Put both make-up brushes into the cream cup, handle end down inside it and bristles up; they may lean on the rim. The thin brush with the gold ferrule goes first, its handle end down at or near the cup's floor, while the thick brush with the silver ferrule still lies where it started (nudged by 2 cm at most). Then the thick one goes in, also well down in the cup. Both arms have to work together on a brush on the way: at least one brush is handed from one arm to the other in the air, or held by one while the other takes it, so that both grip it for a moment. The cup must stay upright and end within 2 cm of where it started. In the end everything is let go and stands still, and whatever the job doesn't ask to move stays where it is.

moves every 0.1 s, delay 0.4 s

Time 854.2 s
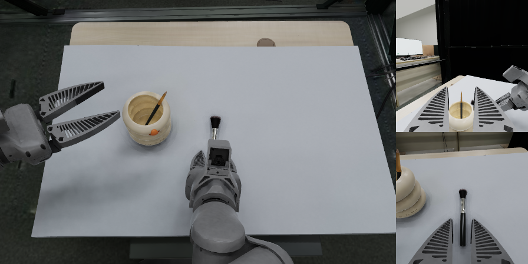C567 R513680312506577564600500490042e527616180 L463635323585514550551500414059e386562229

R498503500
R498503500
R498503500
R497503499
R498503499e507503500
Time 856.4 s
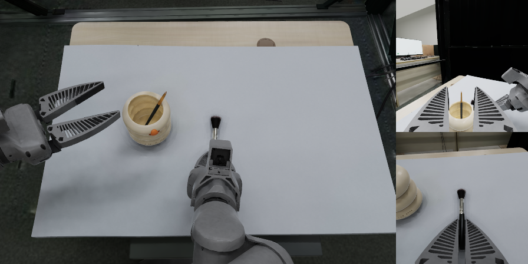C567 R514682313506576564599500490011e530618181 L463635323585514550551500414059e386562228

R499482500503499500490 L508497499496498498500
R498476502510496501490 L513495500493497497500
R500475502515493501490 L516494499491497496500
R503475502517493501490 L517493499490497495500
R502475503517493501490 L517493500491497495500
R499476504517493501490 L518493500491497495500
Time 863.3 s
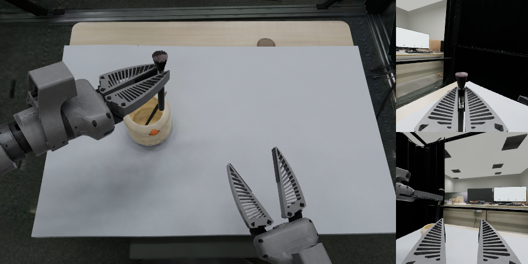C567 R527639297466491593594500534078e585612147 L487626333580517557559489420012e387556232

L502533493e509524503
L502530494e509524502
L502532492
L503520494
L502513497
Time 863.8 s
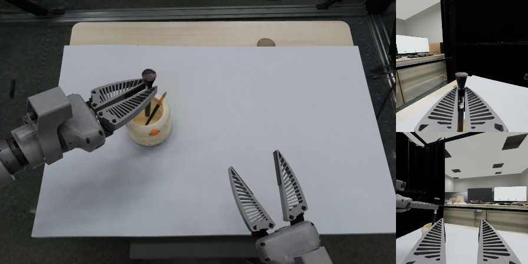C567 R527639296466491593594500535078e585611147 L482638332579517558559501419012e390563234

L501512498
L501513497
L501508498
L501507499
L501506499
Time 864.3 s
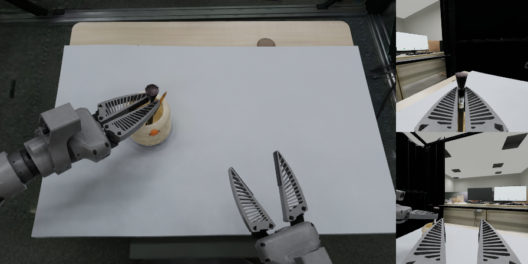C567 R527640296466491593594500535078e585611146 L482649331580518558559500419012e394571235

L501506498
L501505498
L501505499
L501505499
L501504499
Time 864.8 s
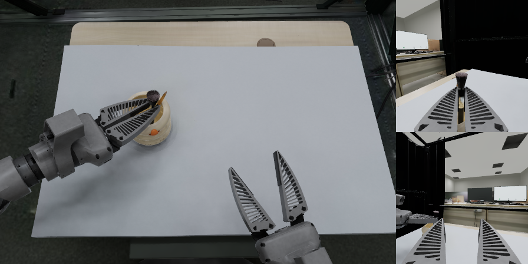C567 R527640296466491593594500535078e585611146 L482654330580518558559500419012e396574236

L501502499
hold
hold
hold
hold
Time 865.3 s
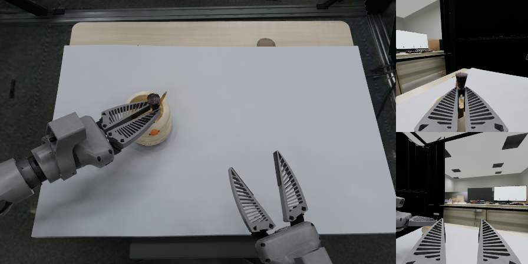C567 R527640296466491593594500535078e585611146 L482656330580518558559500419012e398576237

hold
L500500499500500500518
L500500500500500500518
L500500500500500500515
hold
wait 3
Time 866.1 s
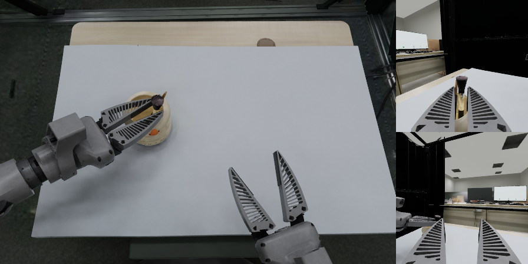C567 R527640296466491593594500535078e585611146 L482656330580518558558500419027e398577237

L491496494
L483491487
L473482481
L467474477
L465467478500500501526
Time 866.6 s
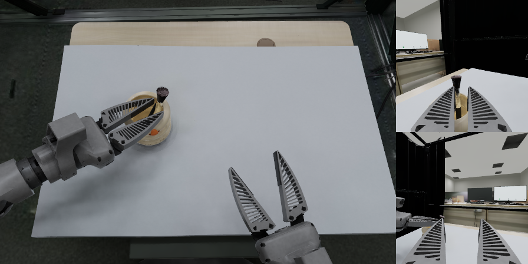C567 R527640296466491593594500535078e585611146 L482656330580517558559500419028e397576236

L467464480500500501526
L474469485501500501539
L480476488501500501528
L490488493500500501514
L496498497
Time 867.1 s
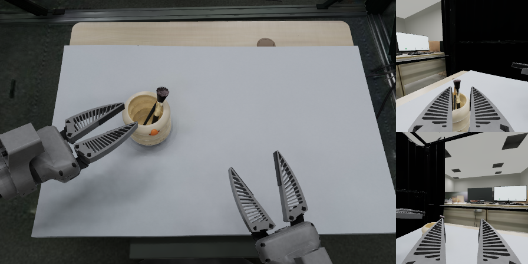C567 R527640296466491593594500535078e585611146 L468644319580517557558499419046e386566226

L500502498
L501502498
L501502498
L500502499
hold
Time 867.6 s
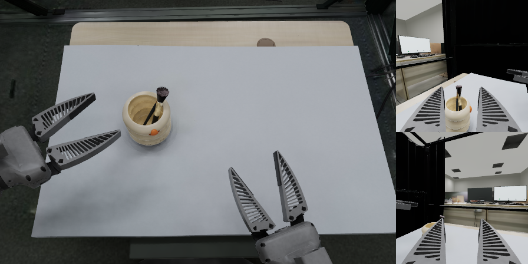C567 R527640296466491593594500535078e585611146 L462635316580517558559500419079e380558218

hold
hold
hold
hold
hold
hold
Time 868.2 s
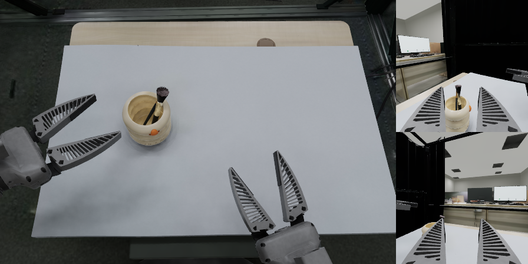C567 R527640296466491593594500535078e585611146 L462636315580517558559500419079e380558218

hold
hold
hold
hold
hold
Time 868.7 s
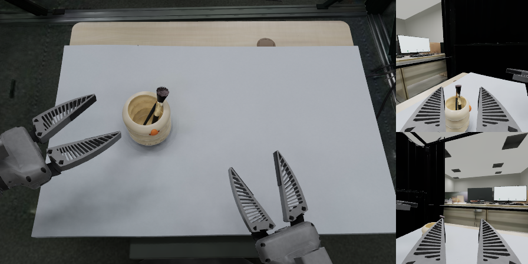C567 R527640296466491593594500535078e585611146 L462636315580518558559500419079e380558218

done
